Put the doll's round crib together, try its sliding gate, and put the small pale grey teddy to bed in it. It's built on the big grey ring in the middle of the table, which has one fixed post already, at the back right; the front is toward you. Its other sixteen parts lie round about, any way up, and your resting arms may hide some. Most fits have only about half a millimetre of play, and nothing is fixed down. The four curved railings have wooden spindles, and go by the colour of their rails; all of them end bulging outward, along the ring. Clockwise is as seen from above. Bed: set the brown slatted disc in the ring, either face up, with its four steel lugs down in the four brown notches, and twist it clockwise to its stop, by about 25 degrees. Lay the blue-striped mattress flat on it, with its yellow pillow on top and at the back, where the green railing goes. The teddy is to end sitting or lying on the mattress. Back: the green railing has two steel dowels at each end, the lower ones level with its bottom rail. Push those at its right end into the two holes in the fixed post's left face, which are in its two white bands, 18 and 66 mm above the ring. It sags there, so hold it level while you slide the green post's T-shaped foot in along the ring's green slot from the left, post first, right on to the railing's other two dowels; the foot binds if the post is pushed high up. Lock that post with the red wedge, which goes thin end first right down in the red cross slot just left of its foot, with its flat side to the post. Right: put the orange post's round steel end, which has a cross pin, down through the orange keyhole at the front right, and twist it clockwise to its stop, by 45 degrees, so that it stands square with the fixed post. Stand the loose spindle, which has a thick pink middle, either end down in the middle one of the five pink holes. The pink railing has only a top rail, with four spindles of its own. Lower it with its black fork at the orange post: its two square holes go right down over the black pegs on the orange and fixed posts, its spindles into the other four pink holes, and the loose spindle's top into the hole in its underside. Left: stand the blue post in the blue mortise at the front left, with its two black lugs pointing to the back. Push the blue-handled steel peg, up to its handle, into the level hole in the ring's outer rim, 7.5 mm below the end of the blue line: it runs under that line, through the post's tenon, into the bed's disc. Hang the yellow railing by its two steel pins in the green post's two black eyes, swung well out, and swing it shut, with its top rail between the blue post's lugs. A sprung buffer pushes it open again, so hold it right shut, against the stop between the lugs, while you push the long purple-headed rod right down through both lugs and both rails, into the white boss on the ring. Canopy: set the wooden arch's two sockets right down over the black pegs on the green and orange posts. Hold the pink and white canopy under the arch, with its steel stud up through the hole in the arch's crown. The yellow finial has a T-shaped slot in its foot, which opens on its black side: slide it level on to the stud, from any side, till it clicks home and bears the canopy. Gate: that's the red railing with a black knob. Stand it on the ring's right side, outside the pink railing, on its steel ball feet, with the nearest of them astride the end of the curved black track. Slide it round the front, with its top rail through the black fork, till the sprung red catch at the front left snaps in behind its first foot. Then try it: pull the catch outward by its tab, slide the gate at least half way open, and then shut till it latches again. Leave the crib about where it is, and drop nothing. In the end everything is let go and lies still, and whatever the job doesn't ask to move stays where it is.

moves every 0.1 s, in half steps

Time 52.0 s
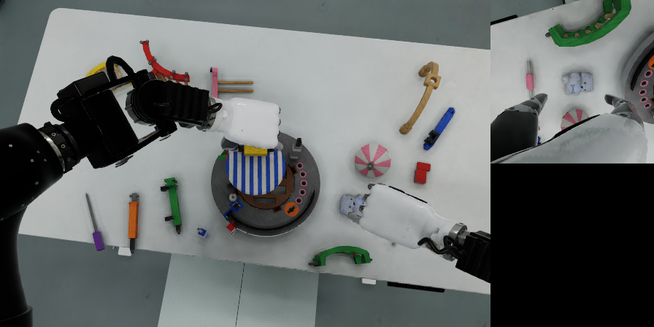C573 R556674270501600508406498534068e614588207 L498668308501599484600499501045e432591270

L533566485e531542507
L540580474e535550507
L524550476e520532504
L509516489
